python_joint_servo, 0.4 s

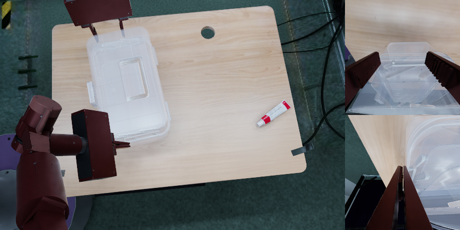R joints 68 107 -37 -98 80 62 -46, 410 -89 132, 48 -9 -87, 27 96 4, 0. L joints -26 60 -21 -78 98 -89 59, 507 238 135, -5 -22 -97, 97 -24 0, 73. Camera 474 -259 946, 11 23 -97, 90 -44 0
right.servo_j([1.192, 1.865, -0.638, -1.712, 1.402, 1.078, -0.808])
right.gripper.move(0.000)
left.servo_j([-0.446, 1.055, -0.359, -1.369, 1.714, -1.556, 1.024])
left.gripper.move(0.073)

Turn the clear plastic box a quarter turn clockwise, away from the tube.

right.servo_j([1.116, 1.854, -0.553, -1.677, 1.382, 1.206, -0.773])
left.servo_j([-0.467, 1.078, -0.350, -1.296, 1.697, -1.570, 1.149])
left.gripper.move(0.071)
